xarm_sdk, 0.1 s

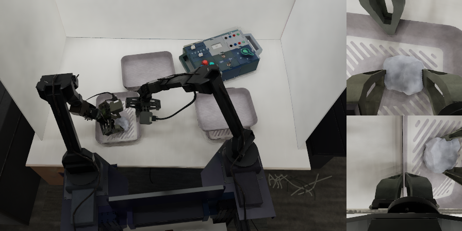R 294 88 26, 0 30 -95, 1 95 30, 2. L 256 169 26, 7 -54 -84, -99 -14 0, 51. Camera -425 15 1233, 50 -6 -86, -12 -99 0
right.set_servo_cartesian([293.7, 88.2, 25.8, 162.3, -0.5, 179.3])
right.set_gripper_position(23)
left.set_servo_cartesian([256.4, 168.5, 26.1, 179.7, -33.3, -82.1])
left.set_gripper_position(630)

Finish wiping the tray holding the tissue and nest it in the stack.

right.set_servo_cartesian([290.8, 88.0, 21.1, 162.8, -1.0, 179.5])
right.set_gripper_position(0)
left.set_servo_cartesian([256.2, 168.5, 31.2, 179.6, -33.3, -82.0])
left.set_gripper_position(371)
